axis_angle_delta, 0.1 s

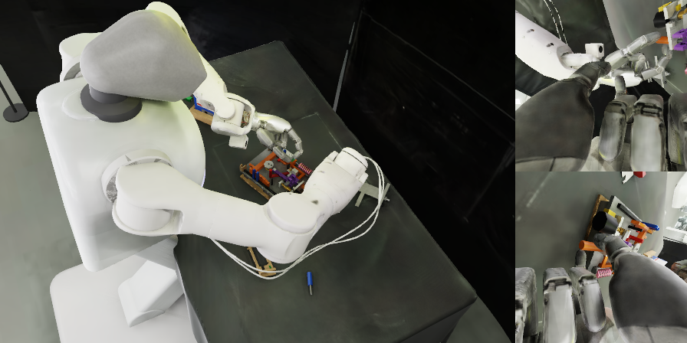R 468 -128 59, -54 17 -82, -84 -16 52, 23, tips -48 -80 197, -44 -109 196, -27 -77 97, -8 -80 92, 11 -86 81. L 425 -76 178, 7 -87 -49, 92 25 -32, 15, tips -45 81 193, -45 104 192, -27 78 98, -5 79 94, 13 85 84. Camera -59 -776 1223, 29 53 -80, 89 -46 1

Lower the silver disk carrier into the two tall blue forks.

right position: 1.1 -0.3 1.8; gripper: 2.6; thumb: 0.0 -0.1 0.0; index: 0.0 0.1 0.0; ring: 0.0 0.0 0.0
left position: 0.0 0.0 0.0; rotation: -0.21 -0.12 -0.97 0.1; gripper: 1.7; thumb: 0.0 0.1 0.0; index: 0.0 -0.1 0.0
